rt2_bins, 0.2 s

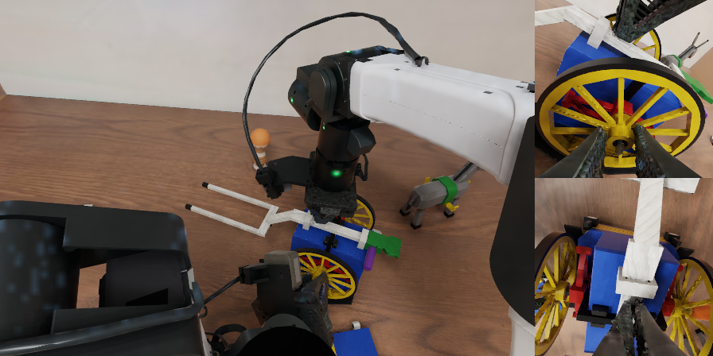R 331 -65 130, 1 0 -100, 100 -4 1, 0. L 241 -58 83, 88 -42 -22, -25 -81 53, 19. Camera -25 2 567, 70 4 -71, 9 -100 3

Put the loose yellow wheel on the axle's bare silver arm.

0 128 128 128 128 128 128 255 128 128 128 127 127 129 250
